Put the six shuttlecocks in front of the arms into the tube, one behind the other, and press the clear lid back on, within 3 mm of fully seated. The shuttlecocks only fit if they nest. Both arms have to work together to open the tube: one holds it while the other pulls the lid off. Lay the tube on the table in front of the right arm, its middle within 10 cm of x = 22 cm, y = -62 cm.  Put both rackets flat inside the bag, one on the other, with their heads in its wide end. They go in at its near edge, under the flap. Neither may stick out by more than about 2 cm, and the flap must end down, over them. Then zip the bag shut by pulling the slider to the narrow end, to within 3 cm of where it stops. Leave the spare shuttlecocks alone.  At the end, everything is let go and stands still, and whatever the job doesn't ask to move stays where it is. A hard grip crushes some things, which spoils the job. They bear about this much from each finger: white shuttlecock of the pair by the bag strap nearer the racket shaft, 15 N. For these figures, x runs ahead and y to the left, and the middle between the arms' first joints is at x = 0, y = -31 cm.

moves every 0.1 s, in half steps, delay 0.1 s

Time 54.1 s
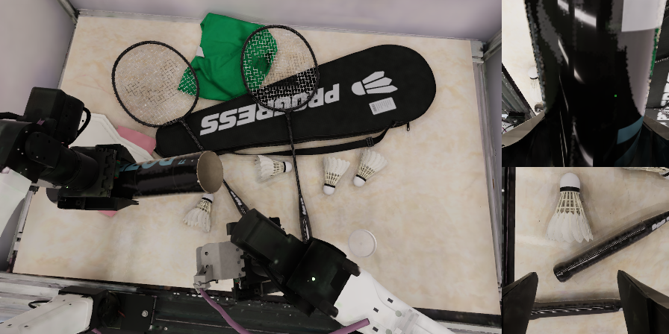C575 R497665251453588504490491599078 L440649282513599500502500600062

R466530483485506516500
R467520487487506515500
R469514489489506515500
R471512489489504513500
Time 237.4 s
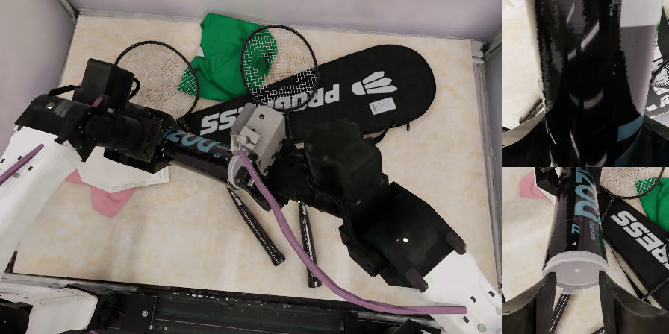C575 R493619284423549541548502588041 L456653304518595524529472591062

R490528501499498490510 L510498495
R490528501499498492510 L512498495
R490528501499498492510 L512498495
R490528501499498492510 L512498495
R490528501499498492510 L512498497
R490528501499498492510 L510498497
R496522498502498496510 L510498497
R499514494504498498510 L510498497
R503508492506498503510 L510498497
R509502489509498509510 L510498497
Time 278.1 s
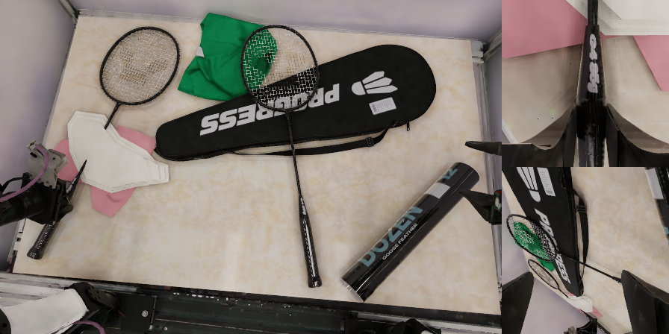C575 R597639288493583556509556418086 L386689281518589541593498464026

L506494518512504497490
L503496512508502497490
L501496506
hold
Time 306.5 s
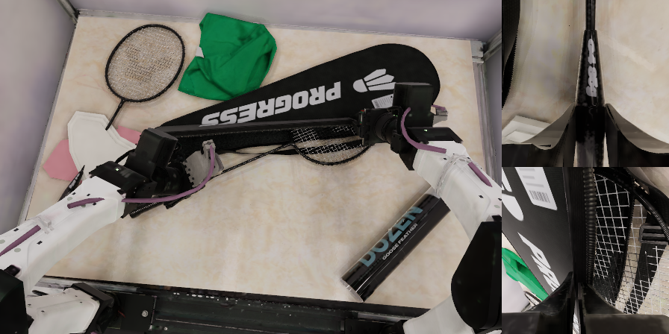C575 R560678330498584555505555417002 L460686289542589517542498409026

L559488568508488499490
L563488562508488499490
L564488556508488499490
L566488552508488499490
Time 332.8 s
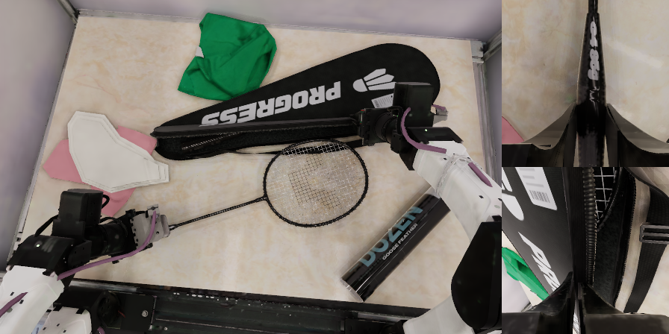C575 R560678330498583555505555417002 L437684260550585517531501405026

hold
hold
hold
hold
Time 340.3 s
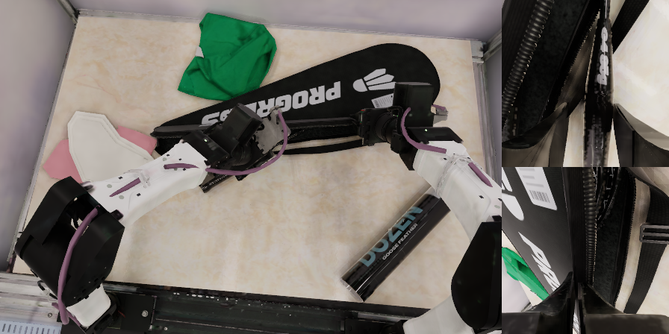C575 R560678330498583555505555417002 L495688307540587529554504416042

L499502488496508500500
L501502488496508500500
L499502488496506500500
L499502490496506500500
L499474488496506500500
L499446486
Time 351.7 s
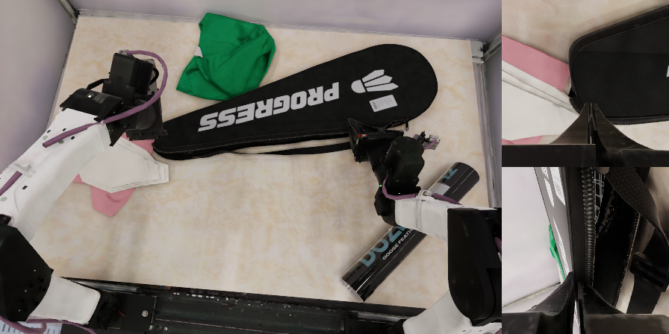C575 R559680329495544590504590457002 L443670320499591541600498508000

L488510499498484504500
R502504500 L487506495499488506500
L487506495499490506500
L487506493499492506500
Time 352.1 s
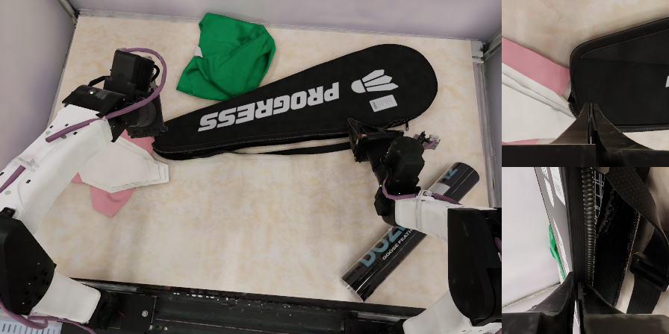C575 R559680329495544590504590457002 L442671321497591541599498512000

L489506493498492504500
L491506493498494504500
L493506493496496504500
L495506492
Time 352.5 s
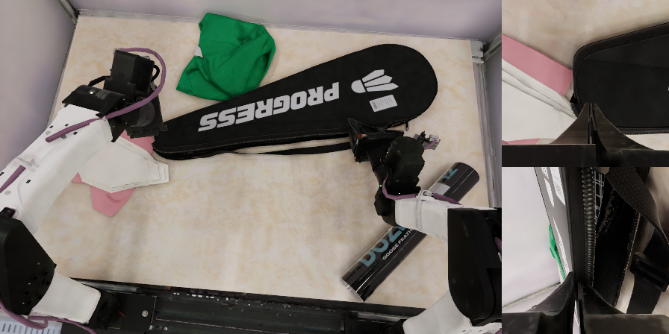C575 R559680329495544590504590457002 L442671321495591541599499514000

L497506492
L499506492
L499506492
L501506492
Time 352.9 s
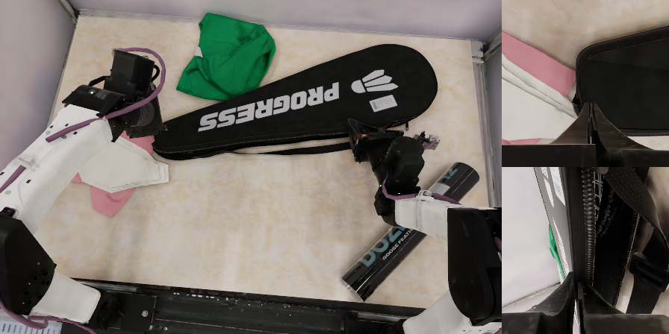C575 R559680329495544590503590456002 L441671321493591541599500516000

L501504492
L502502496
hold
hold
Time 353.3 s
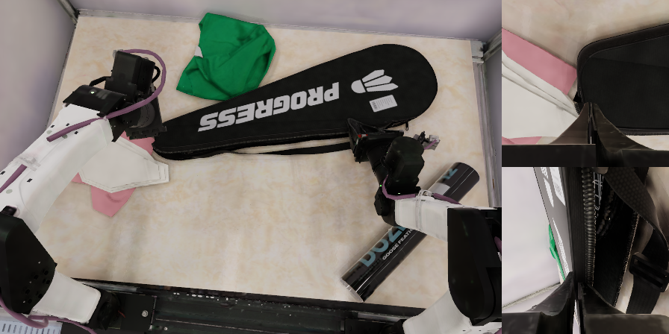C575 R559680329495544590503590456002 L441671320493592540599501516000

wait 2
R500504500500500500535
R500508500500500500535
R500512500500500498529
R498516498
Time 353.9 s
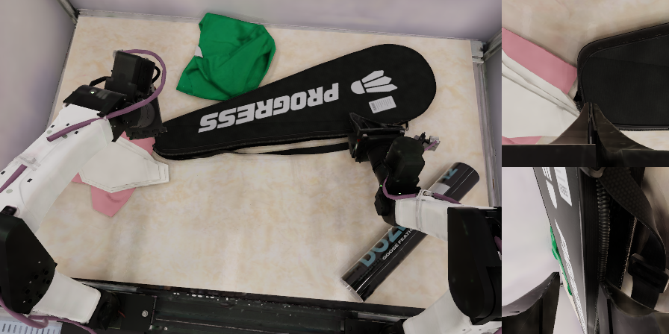C575 R560681329495544590501590456035 L441672320493592539599501516000

R499506474499496494500
R501494450501496494500
R505488427499496494500
R506472417503494492500
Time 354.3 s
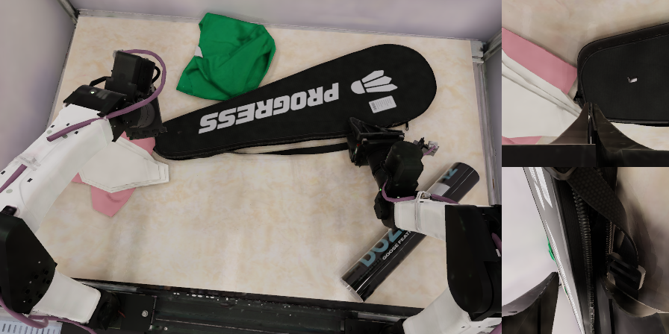C575 R560684325496546589500589454036 L441672320493592539599501516000

R512448442508488481500
R518442460509482469500
R526450475506474455500
R525466473496468444500
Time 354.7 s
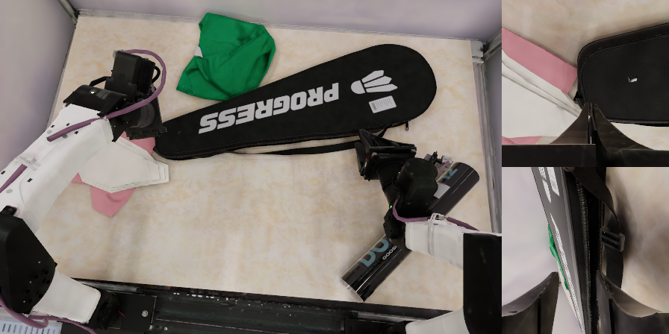C575 R565677318498543590503590457036 L441672320493592539599501516000

R525482471490464439500
R526486475488462437500
R524480479489462435500
R526478481491462435500
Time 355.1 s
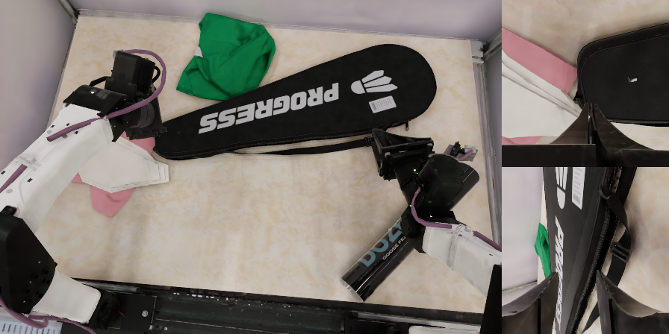C575 R571672316500544590527586457036 L441672320493592539599501516000

R524480479489462435500
R526480479489460435500
R528486483489460435500
R529492485491460435500
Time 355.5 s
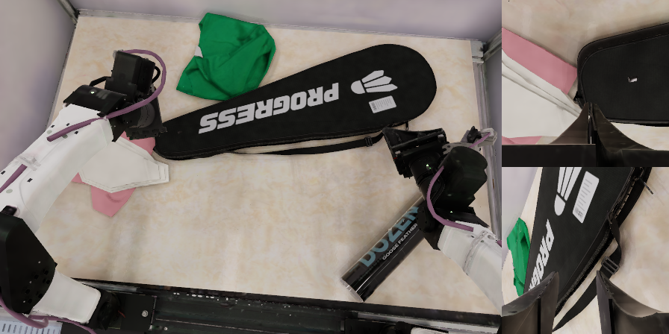C575 R577668316501547588552575460036 L441672320493592539599501516000

R529502489491462435500
R527510491491462435500
R528516497493462434500
R530520503493462434500
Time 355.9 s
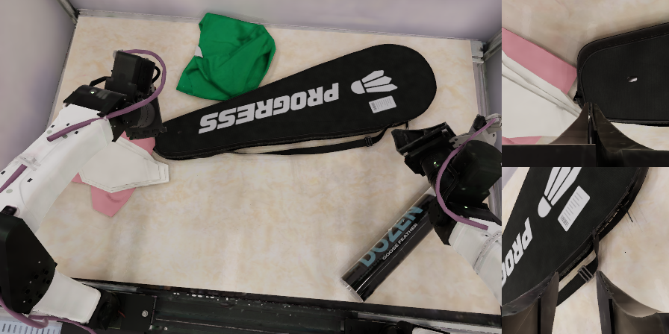C575 R583667315503549587574558465036 L441672320493592539599501516000

R533528505492462437500
R533532507492462437500
R521524504493468450500
R519518504495468452500
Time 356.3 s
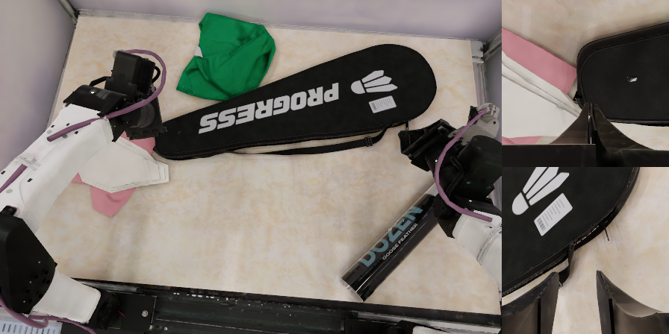C575 R589671317505550586589537474036 L441672320493592539599501516000

R517512506496470456500
R519510508498472456500
R511506507499476466500
R507506505499478468500
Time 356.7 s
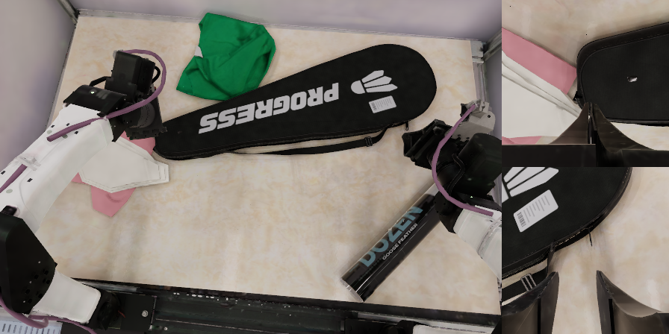C575 R593673317506552585596521481036 L441672320493592539599501516000

R509504507499478470500
R511504509501478468500
R515504511501480468500
R513504511501480468500
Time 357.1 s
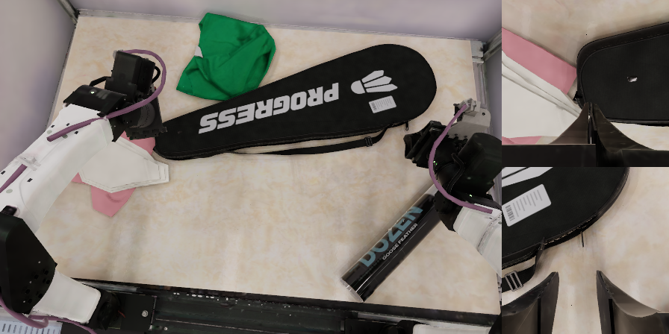C575 R594675317506552585598512486036 L441672320493592539599501516000

R507500511501482474500
R505496510502484480500
R503492508502488484500
R501492508503488488500
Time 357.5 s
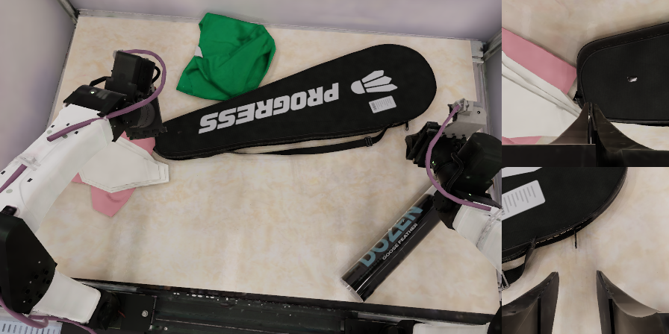C575 R596676318507552585599505489036 L441672320493592539599501516000

R497492506501488488500
R497492506501490490500
R495494507501490492500
R494498503499492494500
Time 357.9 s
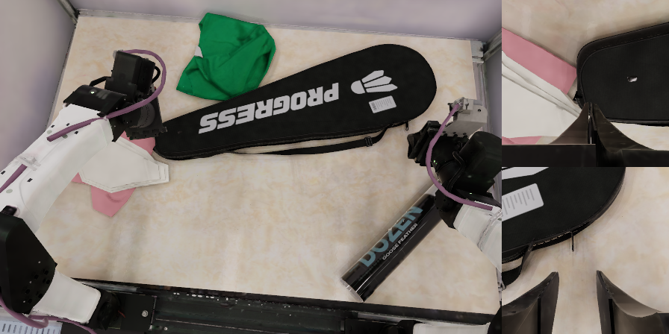C575 R597675319507551586600501491036 L441672320493592539599501516000

R494502501500494496500
R494502501
R494502499
R496502498
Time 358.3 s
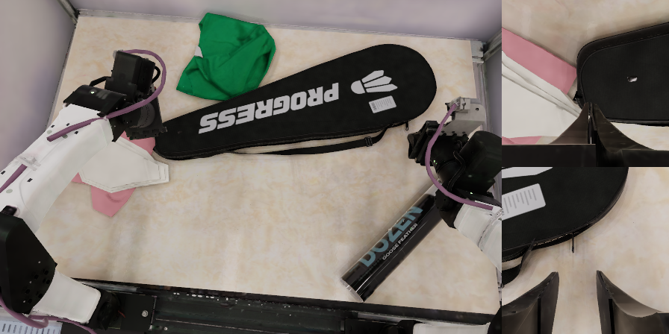C575 R597675319506551586600499494036 L441672320493592539599501516000

hold
R493518515500502502490 L496518502
R487532527500502502490 L494536505
R487534529500504502493 L494538505
R489528531 L492550499
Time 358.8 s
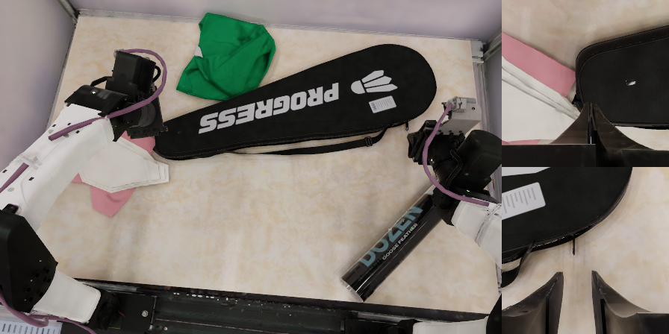C575 R596678320504552585600499496026 L441673321494591540599500515000

R497514532504506502500 L492550497
R503502532506508501500 L490542497
R505506530506508501500 L490536497
R502508522504508502500 L492528497
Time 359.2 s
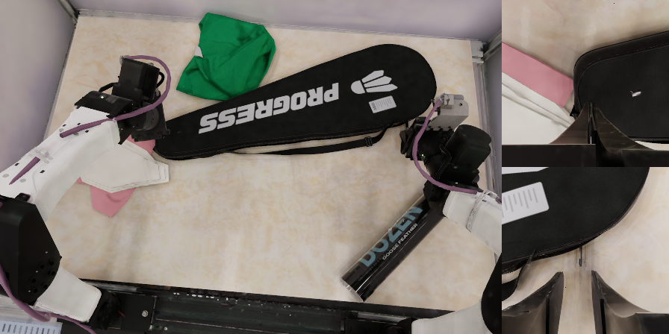C575 R594682324504552585600499496026 L441678322494591540599501515000

R502508522502506502500 L491524495
R502506520502506502500 L491524493
R501500514502506502500 L491528491
R499498510502506502500 L491532491
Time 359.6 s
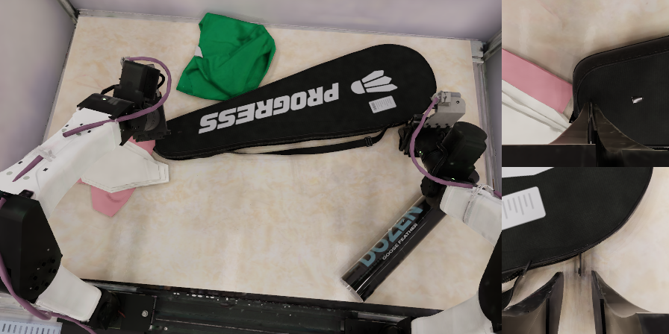C575 R595684327504552585600499496026 L441680322494591541599500515000

R499498506502506502500 L491532489
R499498506502506502500 L491528489
R500498504502506502500 L491522489
R500498504502506502500 L491520487
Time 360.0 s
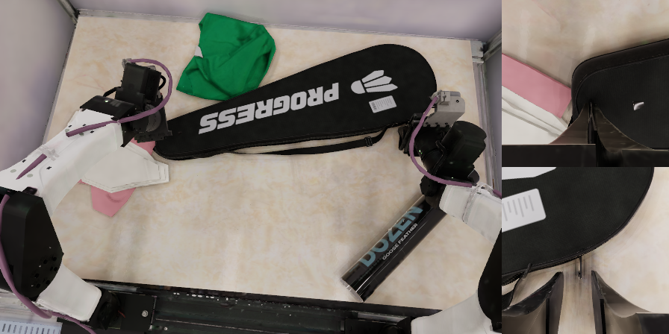C575 R595684327504552586600498496026 L441682323494591542599500514000

R500498504500506502500 L491520487
L488520485
L490522485
L490520485
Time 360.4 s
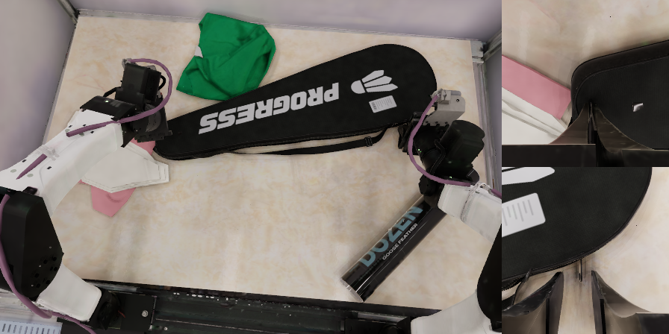C575 R595684328506551586600499494026 L441682323494591542599500514000

R500504498 L490518485
R500504496 L490518485
R500504496 L490518485494498501500
L490518485494498501500
L490518485494498501500
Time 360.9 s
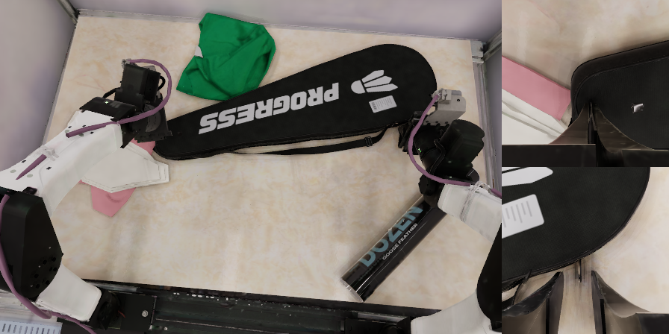C575 R595684328506551586600499493026 L441682323495590542599499515000

L490518485494498503500
L490518485494498503500
L490518485494498503500
L490518485494498503500
R500502498500500500474 L490518485492498503500
R500502498500500500474 L490518485492498503500
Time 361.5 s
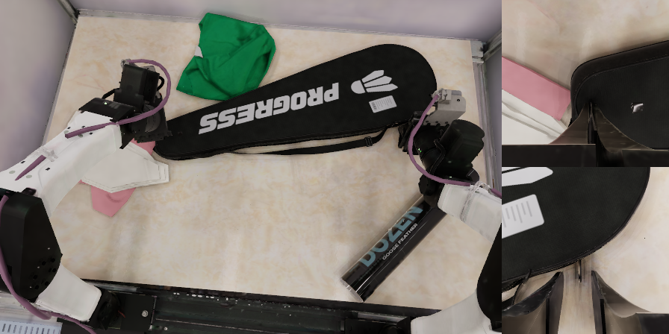C575 R595684328506551586600499493021 L441682323495590543599498515000

R500502498500500500484 L490518485492498503500
L490518485492498503500
L490518485492498503500
L490518485492498503500
L490518485492498503500
L490518485492498503500
L490518485492498503500
L490518485492498503500
L490518485492498503500
L490518485492498503500
L490518485492498503500
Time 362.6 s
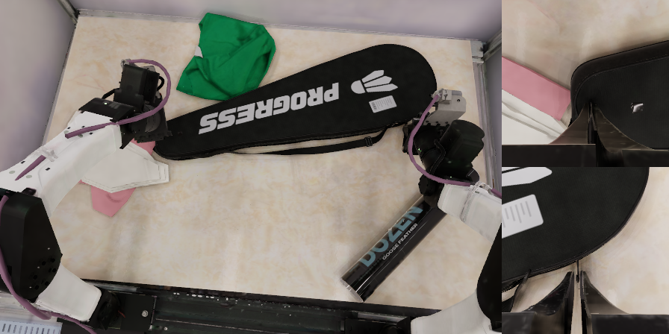C575 R595684328507551586600499493005 L441682323495590543599498515000

L490518485492498503500
L490518485492498503500
L490518485492498503500
L490518485492498503500
L490518485492498503500
L490518485492498503500
R483502496 L490518485492498503500
R465502493 L490518485492498503500
R449502491 L490518485492498503500
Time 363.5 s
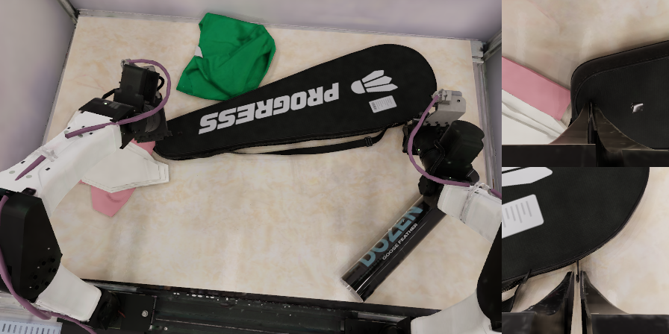C575 R595684328507550586600499493005 L441682323495590543599498515000

R437502488 L490518485492498503500
R432502487 L490518485492498503500
R432502487 L490518485492498503500
R434502487 L490518485492498503500
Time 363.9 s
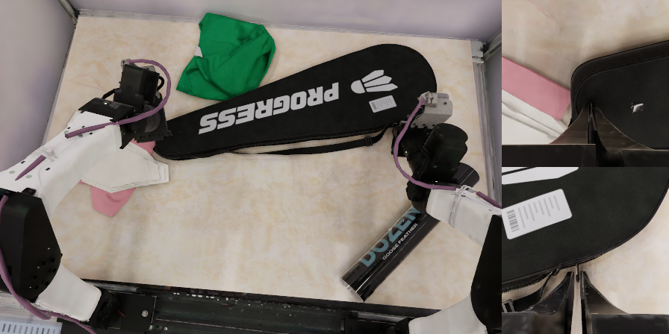C575 R587684327507550587600499493005 L441682323495590543599498515000

R434502487 L490518485492498503500
R436502484 L490518485492498503500
R434502485 L490518485492498503500
R432502485 L490518485492498503500
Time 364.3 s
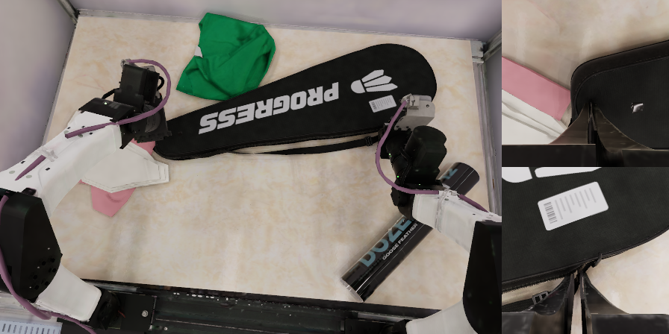C575 R578684326507550587600499493005 L441682323495590543599498515000

R430502483 L490518485492498503500
R420502482 L490518485492498503500
R412502481 L490518485492498503500
R405502479 L490518485492498503500
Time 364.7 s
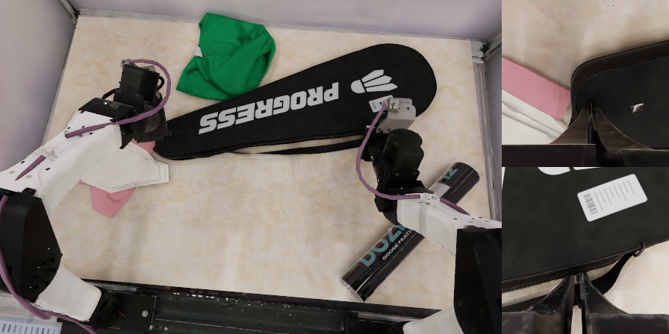C575 R568684324507549587600499493005 L441682323495590543599498515000

R403500478 L490518485492498503500
R403500478 L490518485492498503500
R403500478 L490518485492498503500
R405500477 L490518485492498503500
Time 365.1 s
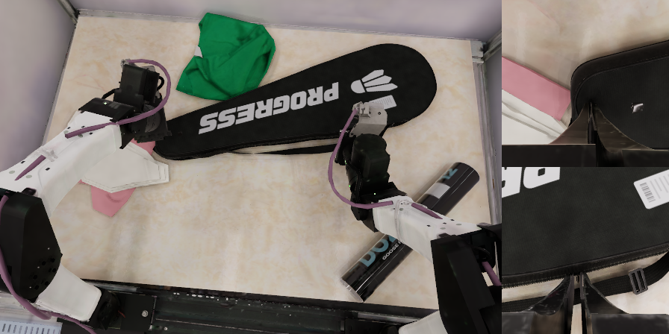C575 R554684322506549587600499494005 L441682323495590543599498515000

R405502479494502499496 L490518485492498503500
R406502483494502499496 L490518485492498503500
R404502486 L490518485492498503500
R404500486 L492518485492498503500
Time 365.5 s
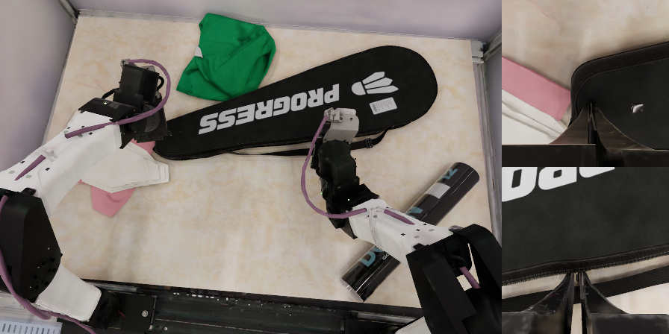C575 R539684318506550587600499494005 L441682323495590543599498515000

R404500486 L492518485492498503500
R404500486 L492518485492498503500
R404500484 L492518485492498503500
R404500484 L492518485492498503500
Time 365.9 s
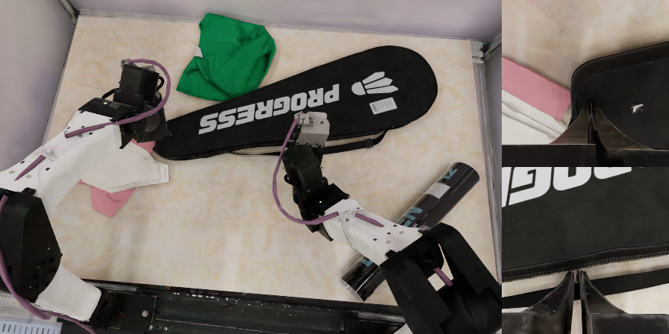C575 R525684316506550586600499494005 L441682323495590543599498515000

R406500483 L490518485492498503500
R406500483 L492518485492498503500
R406500483 L492518485492498503500
R404500482 L492518485492498503500
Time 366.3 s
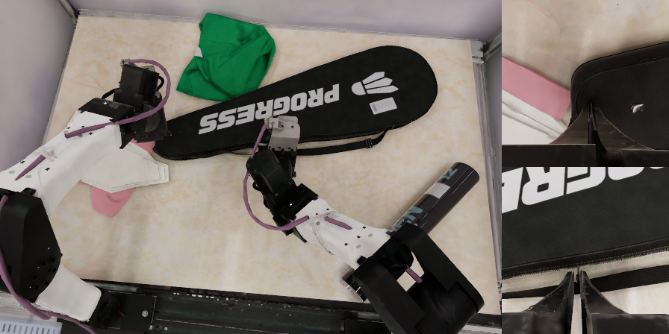C575 R511684314506550586600499494005 L441682323495590543599498515000

R406500481 L492518485492498503500
R406500481 L492518485492498503500
R408500481 L492518485492498503500
R406500481 L490518485492498503500
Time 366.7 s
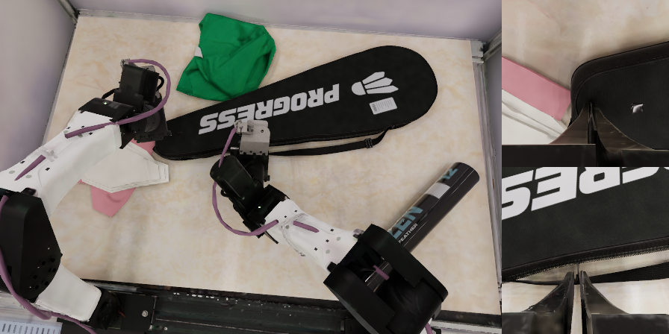C575 R496684312506550586600499494005 L441682323495590543599498515000

R405500479 L492518485492498503500
R407500479 L490518485492498503500
R409500479 L492518485492498503500
R409500479 L492518485492498503500
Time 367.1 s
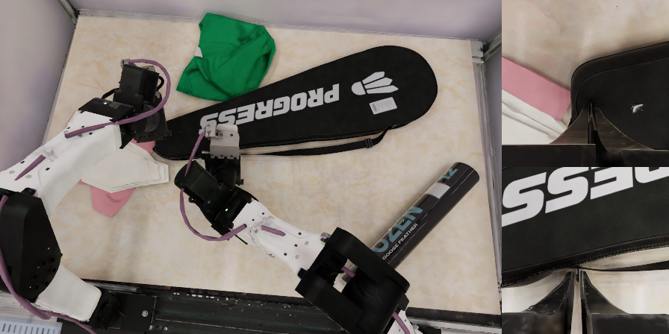C575 R481684310505550586600499494005 L441682323495590543599498515000

R409500479 L492518485492498503500
R411500479 L492518485492498503500
R415500478 L492518485492498503500
R442500482 L492518485492498503500
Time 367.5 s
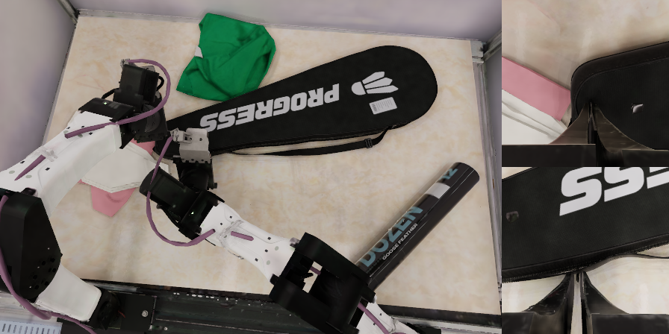C575 R466684308505550586600499495005 L441682323495590543599498515000

R452500483 L492518485492498503500
R462500484 L492518485492498503500
R471500487 L492518485492498503500
R473500487500504496496 L492518485492498503500
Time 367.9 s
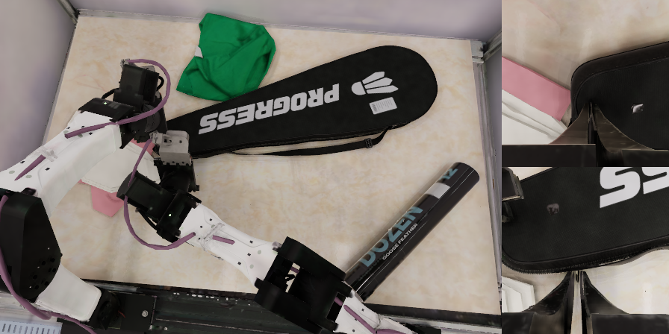C575 R457684306505551586600500495005 L441682323495590543599498515000

R478500486499504494496 L492518485492498503500
R477500486499504494496 L492518485492498503500
R487500487501504494496 L492516485492498503500
R493500489501504494496 L492518485492498503500
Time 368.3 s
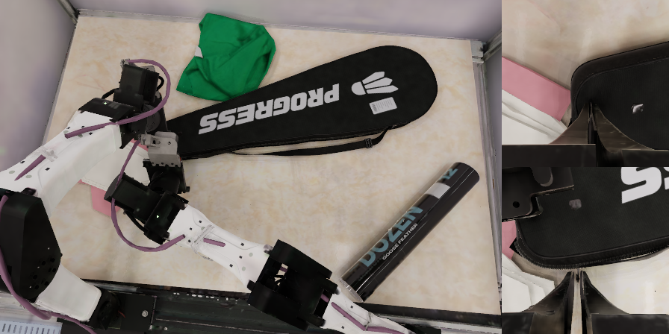C575 R452684306504551586600500495005 L441682323495590543599498515000

R495500488501504494496 L492518485492498503500
R497500488501504494496 L492518485492498503500
R501500490501504494496 L492518485492498503500
R505500489501502492496 L492518485492498505500
